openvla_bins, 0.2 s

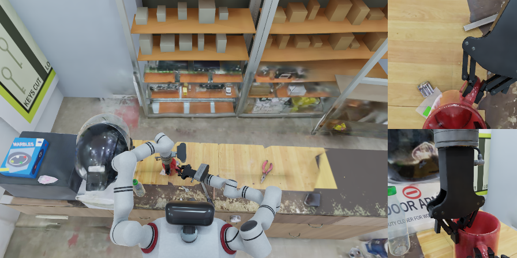R -90 230 1311, -85 -19 49, 45 -74 50, 10. L -142 235 1300, -1 55 84, 1 84 -55, 4. Camera 1342, 1 -55 -83

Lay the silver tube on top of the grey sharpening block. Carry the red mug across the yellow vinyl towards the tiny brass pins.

127 128 128 128 128 128 0 128 128 128 127 128 128 98
